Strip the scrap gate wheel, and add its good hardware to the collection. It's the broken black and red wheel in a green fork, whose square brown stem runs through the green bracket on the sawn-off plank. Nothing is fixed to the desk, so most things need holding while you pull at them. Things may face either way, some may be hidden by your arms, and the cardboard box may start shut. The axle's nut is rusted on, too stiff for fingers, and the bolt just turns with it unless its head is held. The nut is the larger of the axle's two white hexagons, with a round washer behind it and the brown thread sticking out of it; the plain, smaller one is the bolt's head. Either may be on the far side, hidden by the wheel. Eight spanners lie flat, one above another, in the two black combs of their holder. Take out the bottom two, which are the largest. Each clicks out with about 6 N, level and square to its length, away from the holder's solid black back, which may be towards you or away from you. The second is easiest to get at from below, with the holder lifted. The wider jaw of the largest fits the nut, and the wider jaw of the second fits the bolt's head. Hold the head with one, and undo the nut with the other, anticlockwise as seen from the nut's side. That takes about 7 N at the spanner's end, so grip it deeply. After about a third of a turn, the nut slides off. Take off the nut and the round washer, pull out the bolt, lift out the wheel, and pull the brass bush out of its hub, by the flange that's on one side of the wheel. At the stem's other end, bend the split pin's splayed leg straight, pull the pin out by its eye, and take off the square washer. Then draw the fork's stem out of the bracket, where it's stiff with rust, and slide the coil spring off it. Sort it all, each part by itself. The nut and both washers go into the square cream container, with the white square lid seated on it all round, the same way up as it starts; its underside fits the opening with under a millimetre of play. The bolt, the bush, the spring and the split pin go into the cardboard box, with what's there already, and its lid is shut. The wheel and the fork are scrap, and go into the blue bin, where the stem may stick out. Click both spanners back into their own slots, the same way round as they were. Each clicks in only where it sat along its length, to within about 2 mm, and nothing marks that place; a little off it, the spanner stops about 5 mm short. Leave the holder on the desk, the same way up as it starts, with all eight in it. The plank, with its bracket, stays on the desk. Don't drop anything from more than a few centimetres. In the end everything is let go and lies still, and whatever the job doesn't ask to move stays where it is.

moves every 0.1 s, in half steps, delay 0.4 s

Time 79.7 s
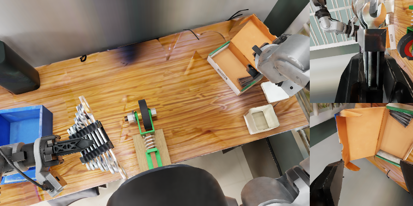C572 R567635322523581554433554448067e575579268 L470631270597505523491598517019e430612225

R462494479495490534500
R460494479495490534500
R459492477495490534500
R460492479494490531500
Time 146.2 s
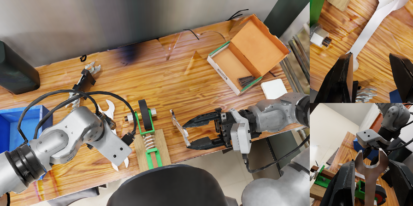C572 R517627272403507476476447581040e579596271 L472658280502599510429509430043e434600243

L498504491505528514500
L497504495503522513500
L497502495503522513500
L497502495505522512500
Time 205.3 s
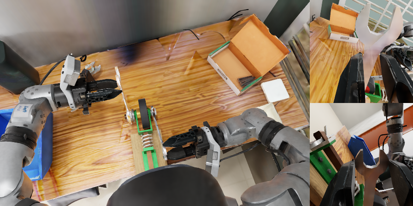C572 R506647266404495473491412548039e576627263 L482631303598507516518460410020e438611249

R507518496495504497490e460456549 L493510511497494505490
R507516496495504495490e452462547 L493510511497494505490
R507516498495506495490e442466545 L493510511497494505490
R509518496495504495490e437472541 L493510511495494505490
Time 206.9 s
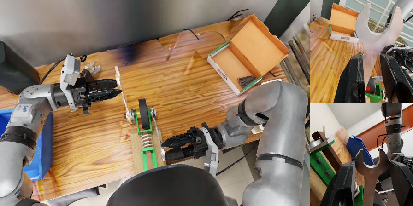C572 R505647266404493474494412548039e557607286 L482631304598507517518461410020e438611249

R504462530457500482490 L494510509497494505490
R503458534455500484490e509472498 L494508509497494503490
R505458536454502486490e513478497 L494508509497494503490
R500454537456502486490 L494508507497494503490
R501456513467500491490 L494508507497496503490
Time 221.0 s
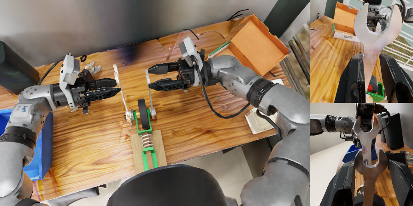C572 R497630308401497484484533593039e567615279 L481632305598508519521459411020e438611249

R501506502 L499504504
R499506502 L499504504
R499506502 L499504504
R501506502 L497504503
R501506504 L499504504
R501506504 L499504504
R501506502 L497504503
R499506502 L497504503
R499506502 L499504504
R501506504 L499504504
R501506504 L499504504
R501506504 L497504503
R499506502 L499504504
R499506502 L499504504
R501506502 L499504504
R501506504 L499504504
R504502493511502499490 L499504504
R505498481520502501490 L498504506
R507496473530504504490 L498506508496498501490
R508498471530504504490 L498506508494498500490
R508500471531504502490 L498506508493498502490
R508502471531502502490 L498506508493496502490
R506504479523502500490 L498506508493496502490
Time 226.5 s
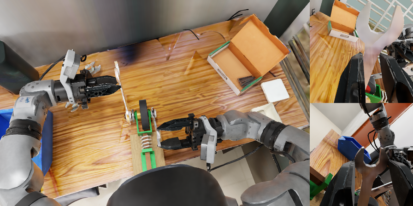C572 R503637273402491482494427568039e578626263 L481633306599506515516451414020e442613253

R504538486505500489490e501502496 L493510512495492505490
R504538486505500489490 L493510512495492505490
R504540486505500489490 L493510511497492505490
R504540486505500489490 L493510511497492505490
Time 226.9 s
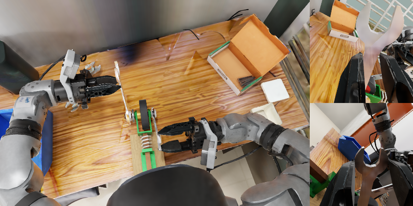C572 R503639271402490482496423563039e577628261 L481633306599506515516451414020e442613253

R504540486507500489490 L493508511497492505490
R504542486507500489490 L493510512495492505490
R503542488507502489490 L493510511495492505490
R503542488505502489490 L493510512495492505490
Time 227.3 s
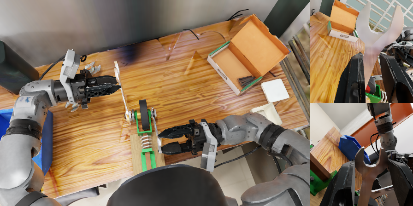C572 R503641270402490481496419559039e577629261 L481633306599506515516451414020e442613253

R503538490503502488490 L493510511497492505490
R504536493499502487490 L493510511497492505490
R503534495497502487490 L493510511497492505490
R503532495497502487490 L493510511495492505490
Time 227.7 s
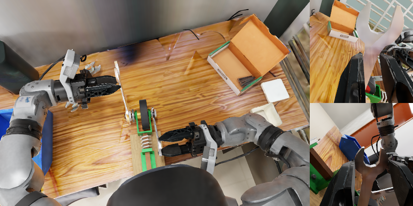C572 R504642269403490480498416554039e577630260 L481633306599506515516451414020e442613253

R502532494495502486490 L493510511495492505490
R503532495495502486490 L493510511495492505490
R503532495495502486490 L493510511495492505490
R503532495495502488490 L493510511495492505490
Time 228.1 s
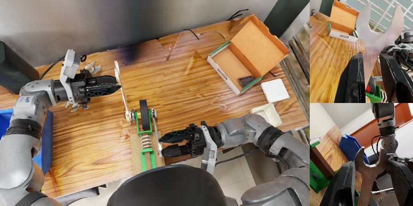C572 R504643268403490480498415552039e576631259 L481633306599506515516451414020e442613253

R502532494495502486490 L493510511497492505490
R500514506481502485490 L496496499512492509490
R500494516466502481490 L499484487527492514490
R499482527454502479490 L500466500524492511490
R498476532447504482490 L503446519515496506490
R497472528450504487490 L500440529513500506490
R498472524452504487490 L497434528520502510490
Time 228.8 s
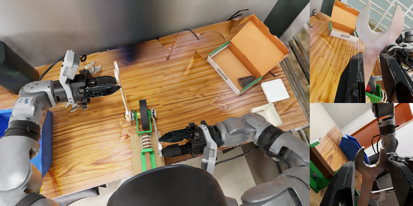C572 R504642269403491479496416554039e577629260 L481632306598508517519454413020e441613252

R501474504465504493490 L494452515524506517490
R502478486478502496490 L497470503523508521490
R504478470488500499490 L497480497525508523490
R501486471490498499490 L496478501521504516490
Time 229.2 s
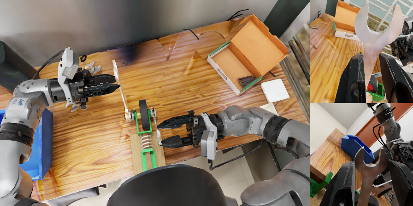C572 R503636275402496480488432572039e579622265 L480629306597514518522460411019e438609250

R503486472494496500490 L500478500524506519490
R505484472 L499478498529508522490
R507484473498498501490 L499478498527508522490
R510484480510498503490 L499480496531510525490
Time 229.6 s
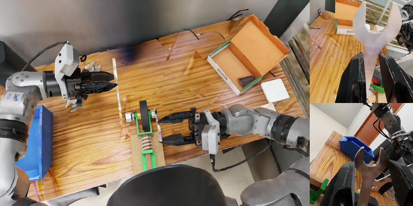C572 R503631275401497484488439579039e581616265 L480627305596524515522470407018e438606250

R513484489521500506490 L500482492533514530490
R520486493529498506490 L497482489536514536490
R522486494533496509490 L499484489538516537490
R523488498537498508490 L499484489538516537490
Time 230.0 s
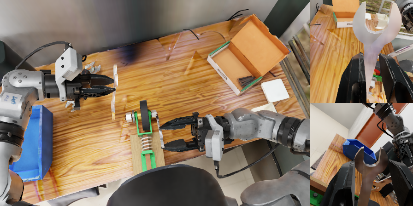C572 R504629271402498482487439578039e583613264 L479628303593535512520481404018e437604248

R523490500537498508490 L499486489538516537490
R525490500537498508490 L499484489538516537490
R525488500537498508490e505484497 L499486489536516536490
R525490500537498508490e505482495 L501488490536518536490
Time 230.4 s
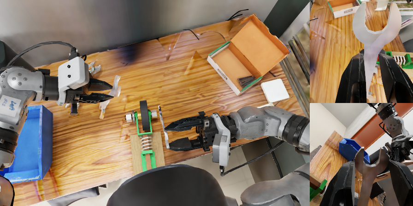C572 R507627271402498481489425566039e584612263 L478629299585552509512498401018e435600245

R525490500538498506490 L499490489536520536490
R522490502537498508490 L499494489534522534490
R524490502538500506490 L499498489532524534490
R516492502526500505490 L503492497525518521490
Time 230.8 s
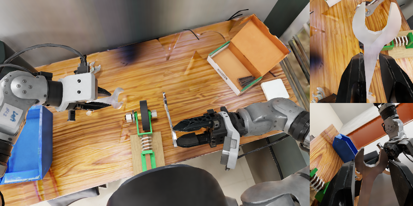C572 R511626271402499480492411546039e585610262 L477630294572569510500515401018e434596241

R516492502524500504490 L502494499522520518490
R515490500523498506490 L501498498522522518490
R516492500523498506490 L501500498522522518490
R514490502523498506490 L501502498520522518490
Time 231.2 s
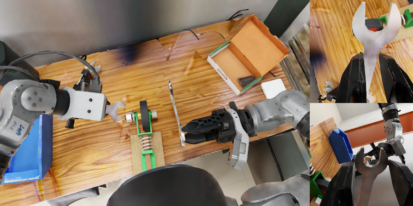C572 R515625272402500479495403524039e586609260 L476633290557581511483525405018e433594238

R514490502521500506490 L501504498518524517490
R515492504523500506490 L501508498516526517490
R510492501515500506490 L503500503514518510490
R509492498515500506490 L504504501512518509490
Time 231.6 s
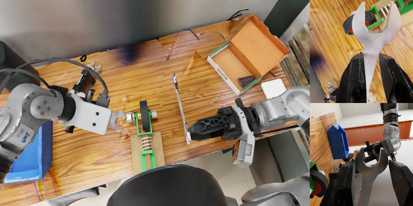C572 R518624272403501478497400509039e587608259 L476637287549587510468528410018e433594237

R511492499517500505490 L502506499511520511490
R512490501521500506490 L502512494512526516490
R508492500517500507490 L504506499511520511490
R510494501515498506490 L504508499510520511490
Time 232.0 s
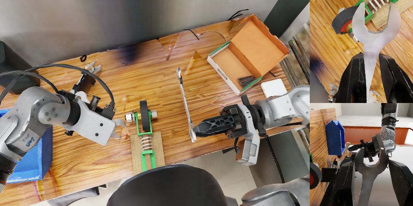C572 R520624273403502478499400496039e587609257 L475640284541591508455528415018e433594237

R511492499517498505490e504494493 L504510499510522511490
R515492500521498506490e505492489 L503514497510526515490
R510494501515500504490 L504508499510520511490
R506494502513500506490 L504508499510520511490
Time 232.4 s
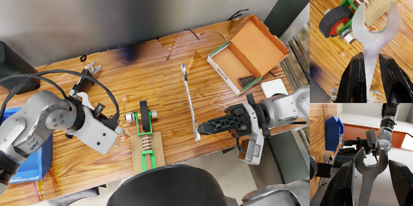C572 R522623273403503478501401485039e588609255 L474644282534594505443525422018e433595238

R504494499509500505490 L502512499510522511490
R506494500509500505490 L503516495511526513490
R504496499507500504490 L504510501510520509490
R502496499 L504508501510520511490
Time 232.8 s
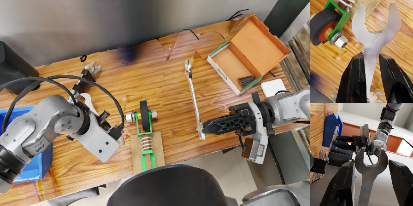C572 R524623274403504477502403474039e589609254 L474648279527596503432521430018e433595239

L504512499511522511490
L503518495510526515490
L504512499510520511490
L506510502508520508490
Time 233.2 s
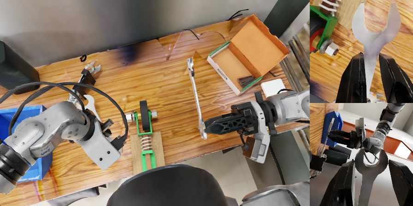C572 R524622274403504477503405468039e589609254 L473652277519598502423516439018e433596240

L503510503508518508490
L504512501510520511490
L504512501510518511490
L505508503509516506490
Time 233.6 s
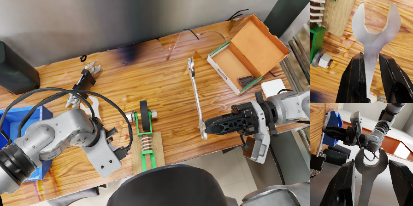C572 R525622274403504477504405468039e589609253 L472656274510599502415510449018e434597241

L505508505508510502490
L506506508506506500490
L508508510504504499490
L507506512504502499490
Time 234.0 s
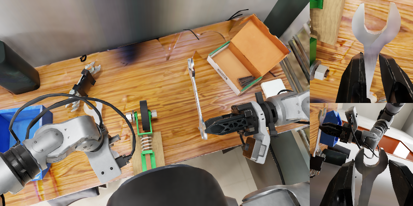C572 R525622274403503477504405468039e589609253 L472660272504600502409504458018e434598242

L507506512507502498490
L505504514507500498490
L507504514507502498490
L507502512505502497490
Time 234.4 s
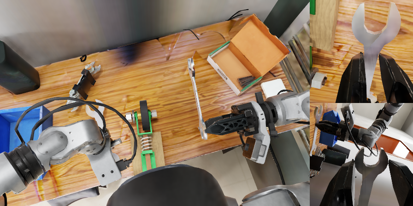C572 R524622274403503477505405469039e589609253 L472662271502600502408503461018e434599243

L505504514507502498490
L505504514507502498490
L507504514506502500490
L507502514504502499490
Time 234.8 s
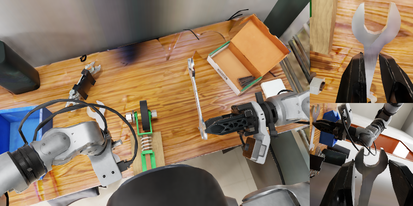C572 R524622274403503477505405469039e589609253 L472665271502600502408502462018e435600243

L505502514
L503504513505502497490
L505504512507502498490
L507500514507502498490
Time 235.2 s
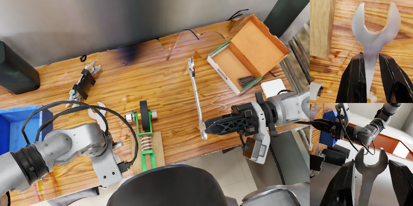C572 R524622274403503477505405469039e589609253 L472666271501600503407502463018e435601244

L507496514507502498490
L510494511505502497490
L508494510
L508494510
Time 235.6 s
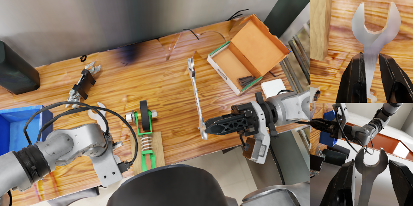C572 R524622274403503477505405469039e589609253 L471668271501600503407502462018e435602244

L508492510
L508492510
L508492510
L508492510
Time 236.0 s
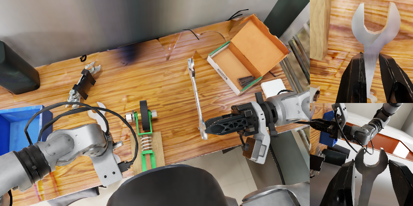C572 R524622274403503477505405469039e589609253 L471668271500600503407502462018e435602244

L508492510
L508494510
L506494510
L504494509
L504494509
L504494509
L504494509
L504494509
L504494509
L504494509
L504494509
L504494509
L504494509
L502496507
L501496504
L501498504
L501498504
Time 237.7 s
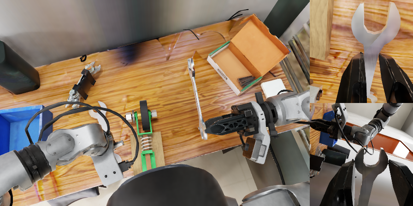C572 R524622274403503477505405469039e589609253 L472668272501600504407503463018e435602244

L499502504
L499508502502502499490
L499510502
L500514500502502501490
L498516499
L499516498502502501490
L499516498
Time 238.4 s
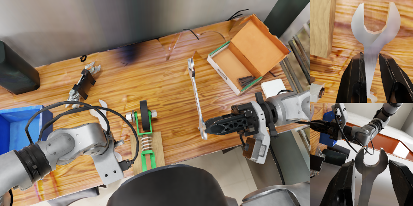C572 R524622274403503477505405469039e589609253 L472668273502600506407504463018e435602245

L497518495500502500490
L497518495
L497518495499502502490
L500500500500500500490
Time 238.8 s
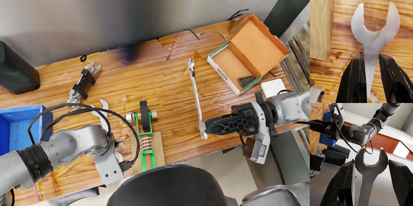C572 R524622274403503477505405469039e589609253 L472670273502600508406505465018e435603245

L500500500
hold
hold
L500500500500500500519
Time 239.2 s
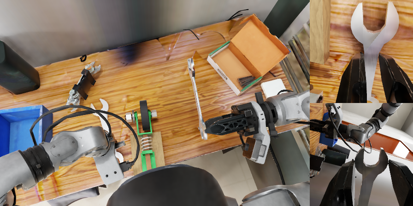C572 R524622274403503477505405469039e589609253 L472672274502600509406505466018e435604245

L500500500500500500519
L501500498500500500515
hold
hold
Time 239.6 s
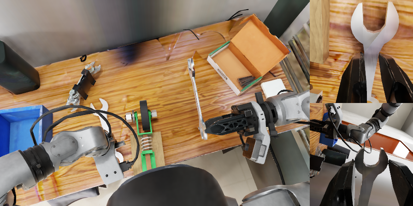C572 R524622274403503477505405469039e589609253 L472672274502600509406505466019e435604245

hold
hold
hold
hold
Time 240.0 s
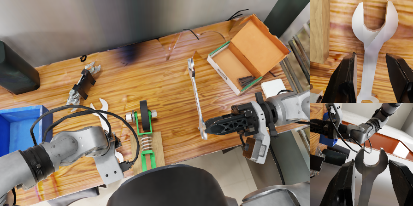C572 R524622274403503477505405469039e589609253 L472672274502600509406505466035e435604245

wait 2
L498488499
L497476497
L499468498
L502466494
L502466494
L502464494
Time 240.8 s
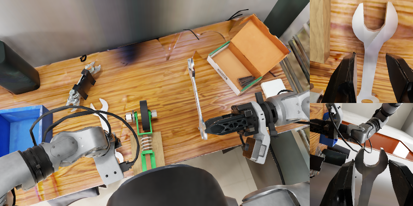C572 R524622274403503477505405469039e589609253 L472671274502599510406505466035e435603245

L503474495
L500476500497490495500
L494476507496480493500
L493474511496476493500
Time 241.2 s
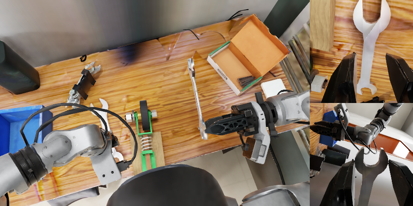C572 R524622274403503477505405469039e589609253 L472665274502599510406505466035e434600243

L489480518496468491505
L487486525497458489505
L483490531497452487506
L483492531497450487500
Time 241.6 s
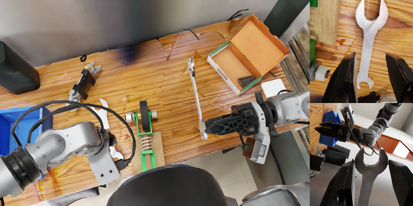C572 R524622274403503477505405469039e589609253 L471661273504600509408507460035e434598241

L483494531495450486500
L483494531495450486500
L485492533497450487505
L485492531498450485505
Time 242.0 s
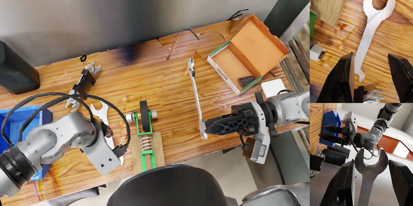C572 R524622274403503477505405469039e589609253 L469658277507599508420510441041e433597240

L485492533498450485500
L485492533498450485500
L484492535497450487500
L487492534497450487500
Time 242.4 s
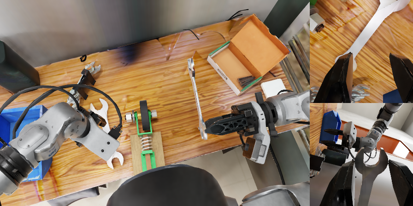C572 R524622274403503477505405469039e589609253 L466657282511599508441513420045e433598240

R498500499 L485492533497450487500
R496500499 L483490533498450485500
R486500492500492500490 L485492531499456487500
R476500487500486500490 L488492528499462489500
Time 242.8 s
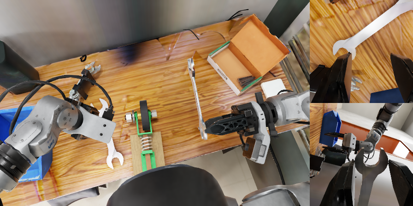C572 R524622274403503477505405469039e589609253 L463656287515598510467515407046e433598240

R470500482500482500490 L491492525500468492500
R477502484496488499490 L492492521500476492500
R478502482496486501490 L492492521502476492500
R476500483496486501490 L492494523500474492500
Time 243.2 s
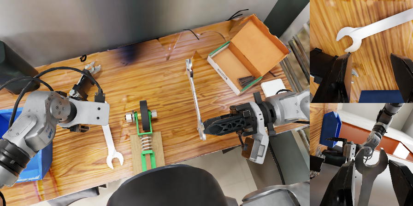C572 R523622273403503475505405468039e588609254 L460656292519597513494514401046e434599241

R470500480498482501490 L490494522500470492500
R476502483496486499490 L492494521500476494500
R476502481498486499490 L490492520502476494500
R474500481498484499490 L492492521502474494500
